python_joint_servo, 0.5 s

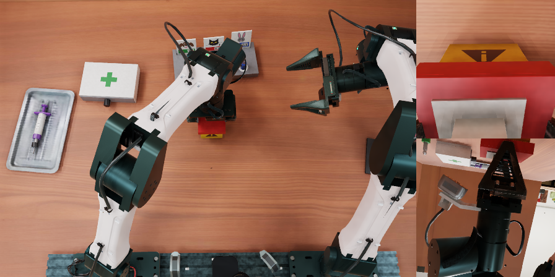R joints -10 125 101 -92 -68 56, 380 -157 180, 0 94 -34, -99 -5 -11, 90. L joints -33 125 101 -66 0 -33, 355 26 65, -1 -2 -100, 2 -100 2, 68. Camera 22 29 897, 32 1 -95, -1 -100 -1
right.servo_j([-0.167, 2.178, 1.760, -1.607, -1.181, 0.969])
right.gripper.move(0.090)
left.servo_j([-0.571, 2.184, 1.765, -1.157, 0.009, -0.573])
left.gripper.move(0.068)

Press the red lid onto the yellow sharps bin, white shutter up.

left.servo_j([-0.568, 2.216, 1.730, -1.158, 0.010, -0.574])
left.gripper.move(0.092)
